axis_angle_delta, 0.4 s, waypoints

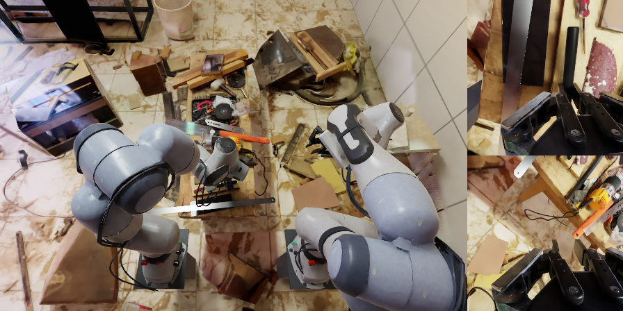R 339 -295 251, 17 44 -88, 65 62 44, 30. L 274 47 45, 0 3 -100, 95 32 1, 16. Camera -164 11 1118, 48 0 -88, 0 -100 0

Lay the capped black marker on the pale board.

right position: 0.0 0.0 0.0; rotation: -0.80 0.50 -0.32 0.1; gripper: 3.0
left position: 0.7 -1.4 -0.9; rotation: -0.91 0.39 0.14 1.0; gripper: 0.0
